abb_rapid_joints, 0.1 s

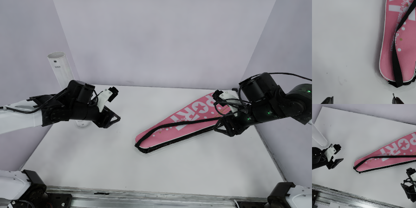R joints 39 63 65 -59 -1 -1, 214 -224 247, 43 36 -83, -65 76 0, 59. L joints -36 68 48 -22 3 2, 282 187 200, 57 -48 -67, -64 -76 1, 59. Camera -174 7 670, 75 1 -66, 3 -100 2
T_ROB_R: MoveAbsJ [38.7,62.7,65.4,-58.8,-0.8,-1.2], vmax, fine, tool0;
T_ROB_R: g_MoveTo 58.8;
T_ROB_L: MoveAbsJ [-36.4,67.7,48.2,-22.2,3.4,1.8], vmax, fine, tool0;
T_ROB_L: g_MoveTo 59.1;

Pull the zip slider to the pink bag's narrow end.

Stop;
